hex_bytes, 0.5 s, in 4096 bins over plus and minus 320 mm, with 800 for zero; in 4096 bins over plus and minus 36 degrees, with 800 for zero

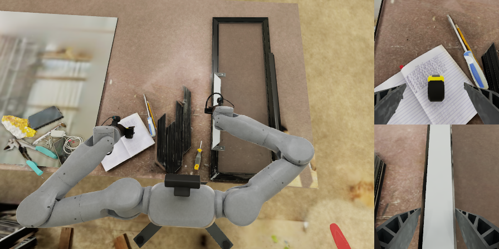R 156 1114 430, 2 86 50, 100 0 -5, 44. L -319 1066 305, 2 90 44, 100 0 -5, 82. Camera 1202, 0 96 29, 100 0 0

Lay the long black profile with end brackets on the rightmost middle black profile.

8564FC8C381180A7F5FFF80080080080080080000C
